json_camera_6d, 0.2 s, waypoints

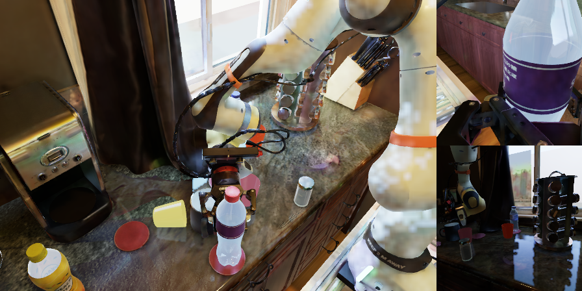R 28 195 696, 7 81 -59, -100 5 -5, 65. Camera 749, 0 -75 -66
{"arm": {"position": [0.028, 0.195, 0.696], "rotation": [0.015, -0.591, -0.807, -0.998, 0.046, -0.052], "gripper": 0.065}}

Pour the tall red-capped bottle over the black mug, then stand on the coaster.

{"arm": {"position": [0.023, 0.203, 0.703], "rotation": [0.014, -0.585, -0.811, -0.998, 0.045, -0.050], "gripper": 0.026}}
